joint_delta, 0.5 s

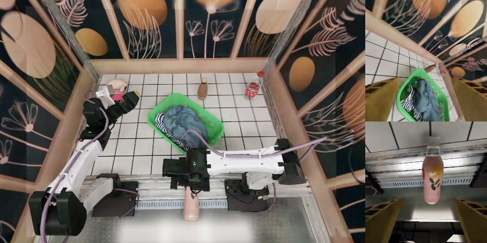R joints 89 88 71 -71 -9 91, -9 -31 142, -16 5 -99, -8 -100 -4, 92. L joints -1 59 36 11 28 -42, 345 215 272, 85 -49 -18, -22 -65 72, 92. Camera -111 -2 849, 50 -1 -87, -2 -100 0

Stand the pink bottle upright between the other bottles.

R507495490478499505501 L500500500499500500501
